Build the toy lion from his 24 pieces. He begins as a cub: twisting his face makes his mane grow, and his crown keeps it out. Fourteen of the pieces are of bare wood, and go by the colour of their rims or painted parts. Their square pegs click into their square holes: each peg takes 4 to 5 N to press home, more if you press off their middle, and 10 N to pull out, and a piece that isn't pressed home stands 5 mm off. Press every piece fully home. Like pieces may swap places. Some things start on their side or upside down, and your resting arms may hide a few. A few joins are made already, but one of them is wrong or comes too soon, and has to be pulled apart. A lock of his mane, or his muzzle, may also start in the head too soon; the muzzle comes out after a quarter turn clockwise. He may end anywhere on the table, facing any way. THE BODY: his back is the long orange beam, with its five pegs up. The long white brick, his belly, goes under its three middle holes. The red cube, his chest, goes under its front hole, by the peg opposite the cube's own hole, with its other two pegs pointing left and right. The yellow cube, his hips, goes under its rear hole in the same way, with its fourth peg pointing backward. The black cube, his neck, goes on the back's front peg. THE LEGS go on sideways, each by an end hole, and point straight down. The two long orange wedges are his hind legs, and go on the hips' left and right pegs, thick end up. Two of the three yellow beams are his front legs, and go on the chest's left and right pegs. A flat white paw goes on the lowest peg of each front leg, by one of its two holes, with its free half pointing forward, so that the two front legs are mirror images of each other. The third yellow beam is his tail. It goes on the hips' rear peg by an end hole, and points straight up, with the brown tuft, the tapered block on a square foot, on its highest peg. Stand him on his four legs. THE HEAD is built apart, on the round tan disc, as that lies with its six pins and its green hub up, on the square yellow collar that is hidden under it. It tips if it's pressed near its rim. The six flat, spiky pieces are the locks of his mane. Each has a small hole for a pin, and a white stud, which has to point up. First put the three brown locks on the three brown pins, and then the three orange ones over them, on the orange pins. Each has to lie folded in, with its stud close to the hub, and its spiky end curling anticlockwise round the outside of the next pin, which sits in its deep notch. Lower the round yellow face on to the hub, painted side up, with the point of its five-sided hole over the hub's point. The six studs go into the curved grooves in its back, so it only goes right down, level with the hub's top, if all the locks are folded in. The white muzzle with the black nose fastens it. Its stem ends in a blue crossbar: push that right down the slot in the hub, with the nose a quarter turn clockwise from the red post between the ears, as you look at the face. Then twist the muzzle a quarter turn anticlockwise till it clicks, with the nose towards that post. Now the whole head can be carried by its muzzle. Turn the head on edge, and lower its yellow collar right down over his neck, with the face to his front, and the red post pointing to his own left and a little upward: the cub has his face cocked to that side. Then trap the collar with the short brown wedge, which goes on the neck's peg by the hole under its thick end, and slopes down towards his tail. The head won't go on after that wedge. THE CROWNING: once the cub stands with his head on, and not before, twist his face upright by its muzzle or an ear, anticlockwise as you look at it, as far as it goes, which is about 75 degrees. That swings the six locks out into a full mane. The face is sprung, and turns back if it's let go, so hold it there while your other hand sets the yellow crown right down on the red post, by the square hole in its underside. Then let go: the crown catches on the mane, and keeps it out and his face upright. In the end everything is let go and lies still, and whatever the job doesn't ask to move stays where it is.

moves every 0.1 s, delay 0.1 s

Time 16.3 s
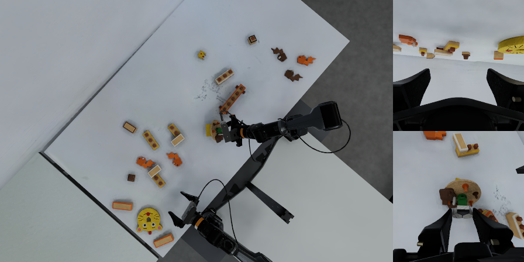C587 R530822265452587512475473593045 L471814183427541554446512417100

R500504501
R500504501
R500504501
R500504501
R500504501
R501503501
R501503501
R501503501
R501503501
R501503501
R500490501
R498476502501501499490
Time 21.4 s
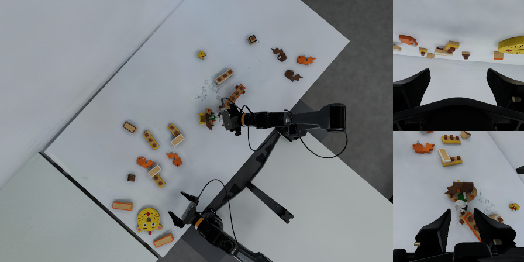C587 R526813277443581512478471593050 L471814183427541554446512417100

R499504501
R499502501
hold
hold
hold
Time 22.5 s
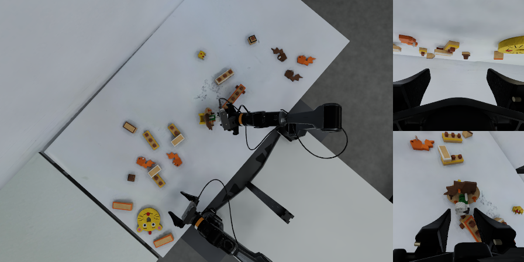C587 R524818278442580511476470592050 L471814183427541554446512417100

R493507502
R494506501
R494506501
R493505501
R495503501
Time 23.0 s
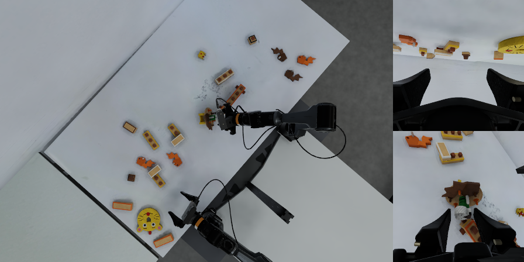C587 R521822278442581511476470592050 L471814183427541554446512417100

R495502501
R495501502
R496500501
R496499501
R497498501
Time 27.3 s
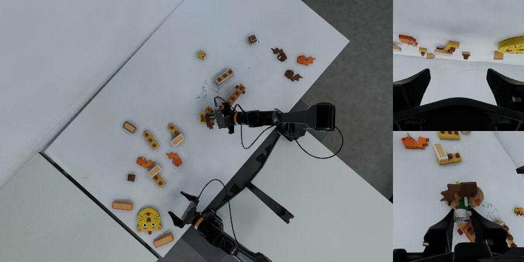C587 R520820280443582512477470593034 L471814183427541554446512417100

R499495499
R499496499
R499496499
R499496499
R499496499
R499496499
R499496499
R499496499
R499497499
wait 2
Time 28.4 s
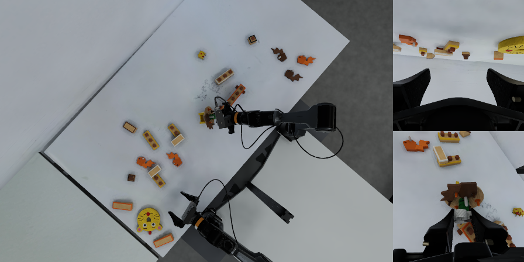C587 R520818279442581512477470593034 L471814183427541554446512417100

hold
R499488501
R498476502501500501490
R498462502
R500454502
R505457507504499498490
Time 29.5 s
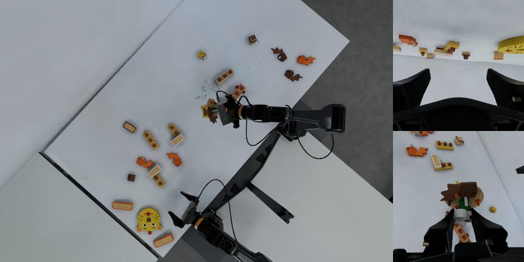C587 R523798287446582519471460587034 L471814183427541554446512417100

R518502529513495491490
R519501529513495490490
R522501532514495489490
R519501527511496491490
R522500528511495489490
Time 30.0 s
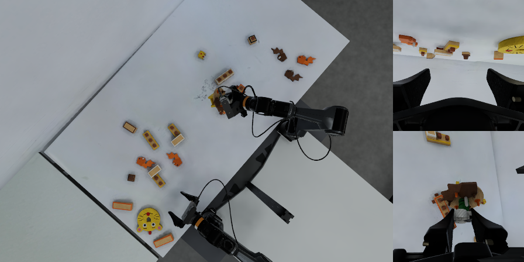C587 R532799299456584530457451576033 L471814183427541554446512417100

R526500531512495487490
R521500525510496489490
R525500525511495488490
R529500528511495486490
R525500524509496488490
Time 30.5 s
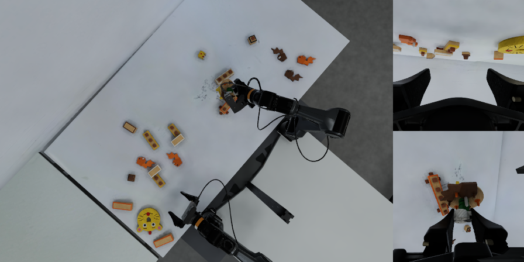C587 R540799309465586538445448565033 L471814183427541554446512417100

R528500524509495486490
R532500525509494485490
R527499521507496487490
R530499520507495485490
R535499522507495484490
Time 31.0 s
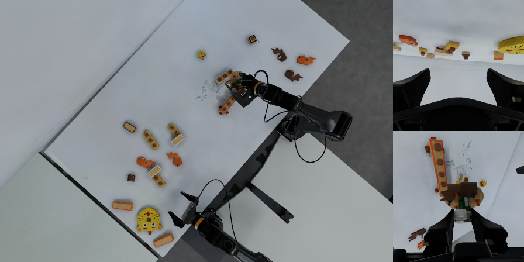C587 R552798318476586545431452555033 L471814183427541554446512417100

R530499518506496486490
R533499517505495484490
R537498518505495483490
R532498515504496485490
R536498514503496484490
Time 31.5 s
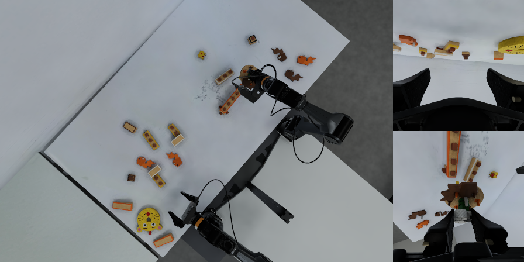C587 R564797325489586550419463546033 L471814183427541554446512417100

R540497514502496482490
R534498511502496484490
R535502510501496483490
R537505510499497482490
R534520508497499482490
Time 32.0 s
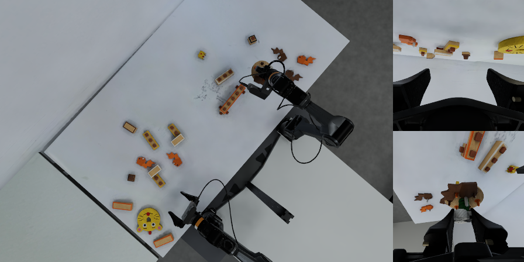C587 R577795330502586552411478539033 L471814183427541554446512417100

R526533505495501483490
R517533503494502487490
R511533502495503490490
R508530501496503493490
R508529500497503494490
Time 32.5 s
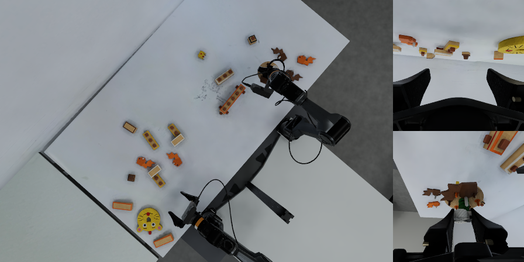C587 R584803331515587548408494539033 L471814183427541554446512417100

R507527500497503494490
R506521500498502495490
R506518500498502495490
R506517500498502496490
R506517499498501496490
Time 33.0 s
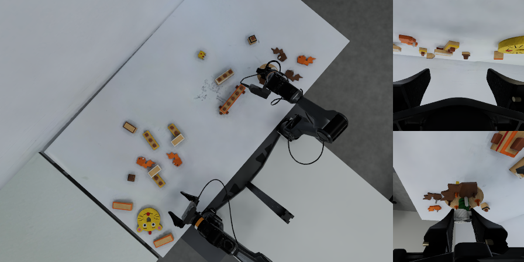C587 R585810331518587545409498541033 L471814183427541554446512417100

R506517499498501496490
R506516499498501496490
R506516499498501496490
R507513499499501496490
R507510499499501496490
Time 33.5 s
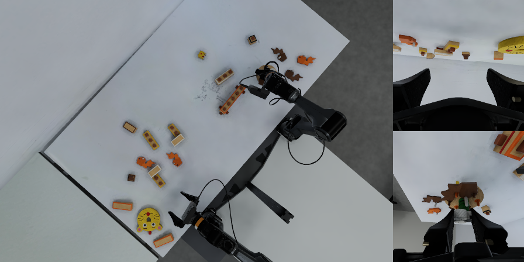C587 R584814331519588544409499541033 L471814183427541554446512417100

R507508499499501496490
R506508499499501496490
R506508499499501497490
R506508499498501497490
R506508499498501496490
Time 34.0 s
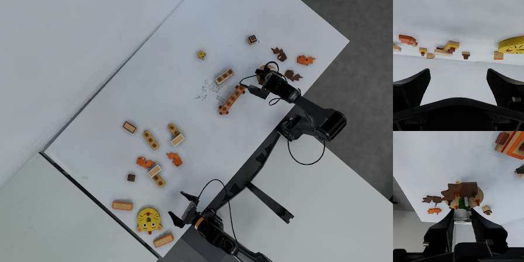C587 R585814331519587545409499542033 L471814183427541554446512417100

R506507499498501496490
R506507499498501496490
R506507499499501497490
R506506499499501497490
R506506499499501497490
R506507498498501497490
R506506499499501497490
R506506499499501497490
R506507498498501497490
R506507498498501497490
R506506499499501497490
R506506499499501497490
R506506499499501497490
R506506498499501497490
R506506498498501497490
R505506499499501497490
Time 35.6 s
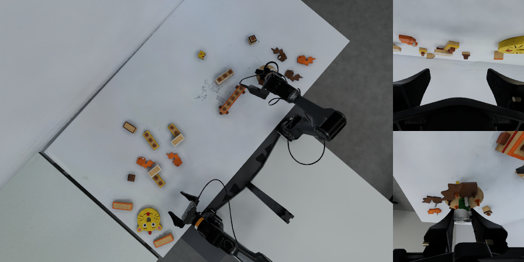C587 R585815331520587545409499542033 L471814183427541554446512417100

R505505499499500497490
R505505499499500497490
R505508499499500497490
R505510499498499497490
R504512499498499498490
R504513499499499498490
R505512499
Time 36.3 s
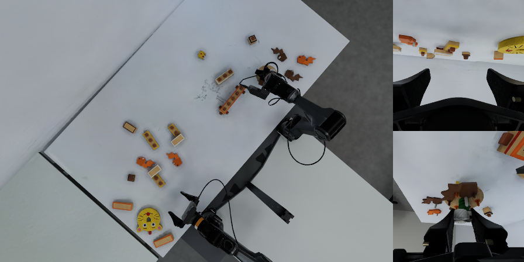C587 R585816331519587545409499541033 L471814183427541554446512417100

R505511500499499497490
R505508500
R505507500
R505506500
R505506500
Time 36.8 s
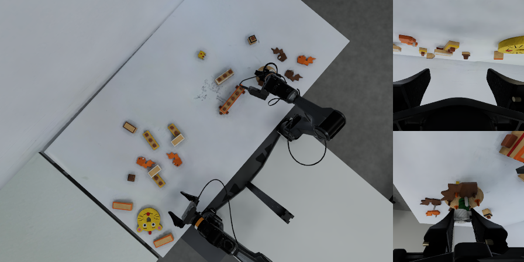C587 R585818331519587545408500539033 L471814183427541554446512417100

R505506499
R505505499
R506505499
R505505499
R505505499
R505505499
R505505499
R505505499
R505504499
R504503500
R503502500
R502501500
hold
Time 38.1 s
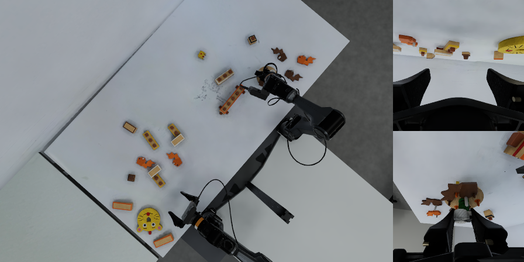C587 R586819331520587544408501540033 L471814183427541554446512417100

hold
hold
hold
hold
R501501500499500500518
R500501500499500500518
R500501500499500500514
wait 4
R498487496500501501500
R497474494500502502500
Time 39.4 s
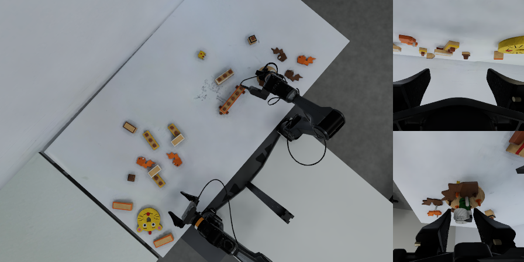C587 R586819331521587544409502540049 L471814183427541554446512417100

R498463493501506507500
R499459493501509511500
R501459493502512514512
R503461494502514516512
R504465494501515517506
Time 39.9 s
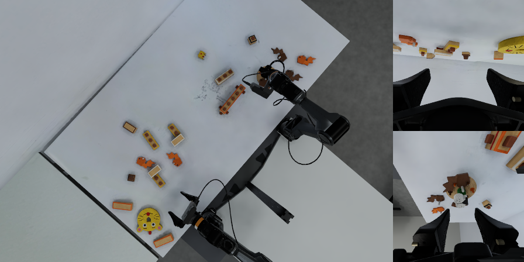C587 R586806329516589543414491550058 L471814183427541554446512417100

R504468493501515517500
R503477493499516516500
R502485494498518515500
R501493495497520515500
R500495496497520514500
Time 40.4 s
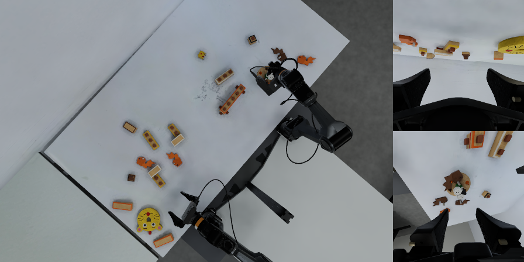C587 R587798327508592540430477568061 L471814183427541554446512417100

R499496496497521514500
R498495497497521514500
R498495498497521514500
R498494498497520514500
R498494499497520514500
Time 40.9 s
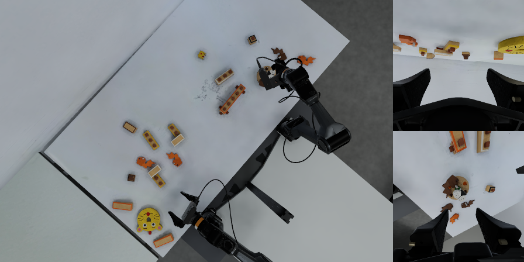C587 R587798326503594533456472585061 L471814183427541554446512417100

R497493499497520514500
R497493499497521514500
R497493500497521514500
R497492500497521514500
R496492501497520514500
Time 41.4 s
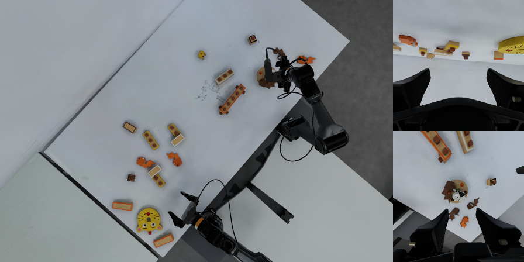C587 R586798326496596527487472595061 L471814183427541554446512417100

R496495502496520514500
R495498502495520513500
R495508504493519512500
R495518506490518511500
R495525506489516510500
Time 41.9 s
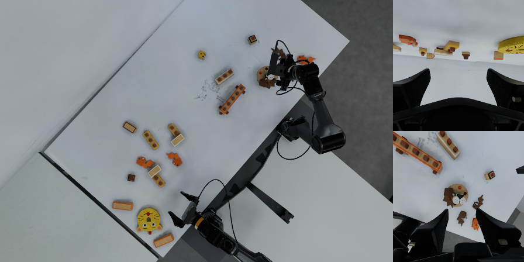C587 R585799327488597522517480597061 L471814183427541554446512417100

R496525504490514509500
R496521503492512507500
R497513503495509505500
R497511502497507504500
R498510502497506504500
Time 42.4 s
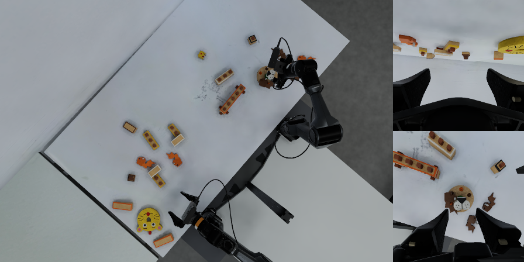C587 R584807328483598512533494594061 L471814183427541554446512417100

R498510502497505504500
R497509502497505503500
R497509501498505503500
R497509501498505503500
R498508501498505503500
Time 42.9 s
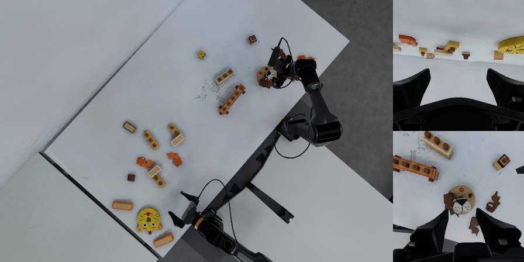C587 R583811328481598509539499592061 L471814183427541554446512417100

R498504501499503502500
R498502501499502502500
R498500501
R498500500
R497500500
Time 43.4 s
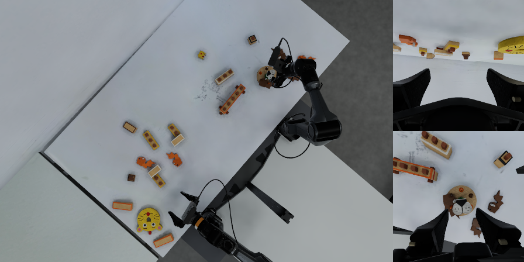C587 R583812329480598508541501591061 L471814183427541554446512417100

R497500500
R497500500
R497500500
R498500500
R498500500
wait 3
R499504500
R498507501
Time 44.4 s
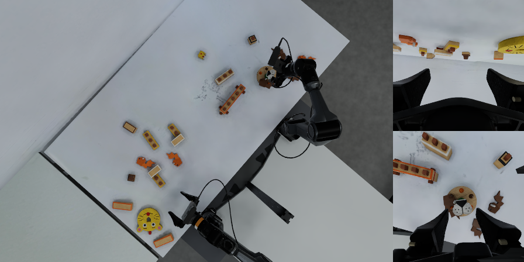C587 R583812329479597508542501591061 L471814183427541554446512417100

R498507501
R498507501
R499507501500499501500
R498507501
R498507501
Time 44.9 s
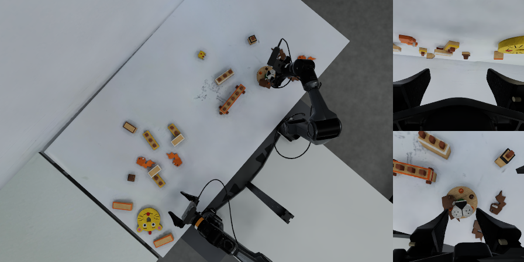C587 R583815329479597508543502590061 L471814183427541554446512417100

R499506501
R499504501
hold
R499500500500499501460
R499500500500498501460
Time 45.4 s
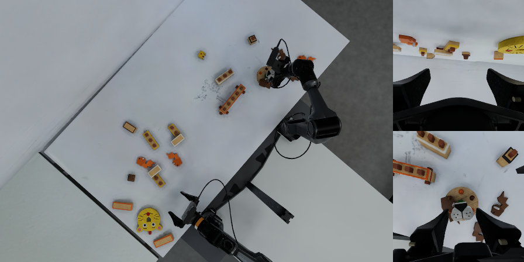C587 R582817329478597508542502591054 L471814183427541554446512417100

R500500499500498500460
R500500499500499500460
R500500499500499500460
R500500499500499500460
hold
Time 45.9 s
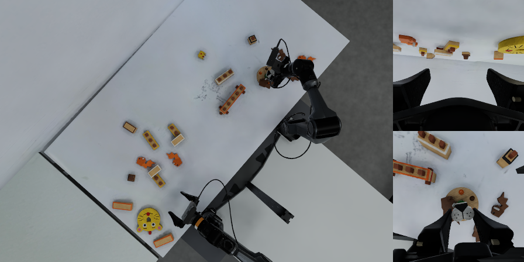C587 R582817329477597508542502591045 L471814183427541554446512417100

hold
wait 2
R500500499500507500490
R500501499500515500490
R499501499500522500490
R500501499500524500490
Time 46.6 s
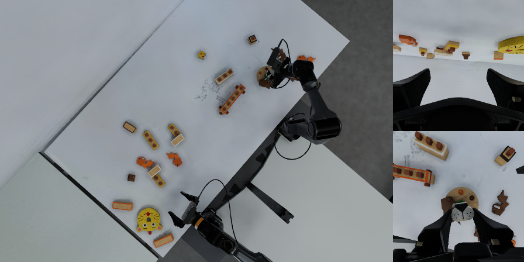C587 R582817329478597510549503587045 L471814183427541554446512417100

R500501499500524500490
R500501499500524499490
R500501499500524499490
R501501499500524499490
R501502499500524500490
